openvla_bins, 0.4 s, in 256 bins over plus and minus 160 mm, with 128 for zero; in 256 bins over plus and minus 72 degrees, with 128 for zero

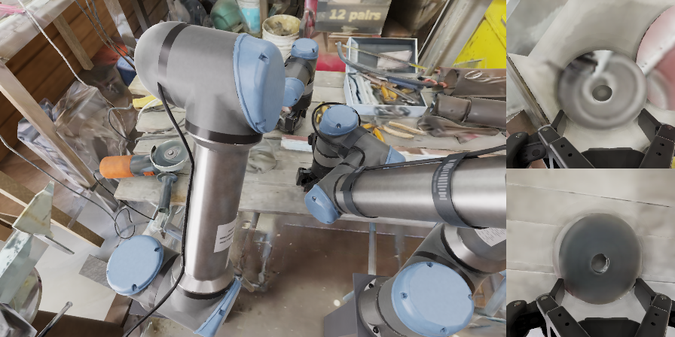R 204 64 850, 6 55 83, 100 -2 -6, 86. L 160 -158 1007, 6 54 84, 53 -73 44, 87. Camera 765, -6 -55 -83

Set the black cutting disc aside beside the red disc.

127 120 116 128 128 128 226 128 120 116 128 128 128 226
